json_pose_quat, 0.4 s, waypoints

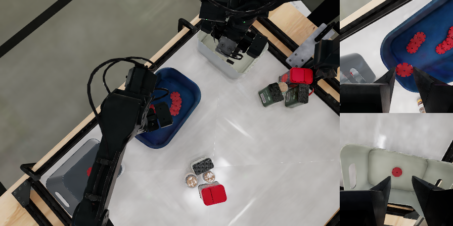R 244 -292 87, 0 -1 -100, 96 28 0, 36. L 243 70 92, -1 3 -100, -42 -91 -2, 31. Camera 140 48 755, 11 -10 -99, -70 -72 -1
{"right": {"position": [0.244, -0.292, 0.087], "rotation": [0.005, 0.602, 0.799, -0.004], "gripper": 0.036}, "left": {"position": [0.243, 0.070, 0.092], "rotation": [0.012, -0.976, 0.217, 0.005], "gripper": 0.031}}

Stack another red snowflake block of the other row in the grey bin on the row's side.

{"right": {"position": [0.248, -0.176, 0.118], "rotation": [0.029, 0.446, 0.894, -0.009]}, "left": {"position": [0.250, 0.181, 0.116], "rotation": [0.007, -0.994, 0.111, 0.003], "gripper": 0.019}}
